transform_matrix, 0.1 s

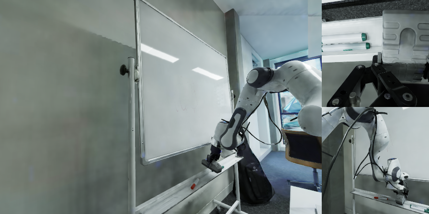R 584 -298 85, 37 -11 -92, 19 98 -4, 58. Camera 118 689 439, 70 -71 8, -71 -70 -3
matrix: -0.909 0.185 0.373 0.584 0.157 0.982 -0.105 -0.298 -0.386 -0.037 -0.922 0.085; gripper: 0.058

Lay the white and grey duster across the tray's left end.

matrix: -0.929 0.151 0.339 0.568 0.123 0.987 -0.104 -0.292 -0.350 -0.055 -0.935 0.096; gripper: 0.018
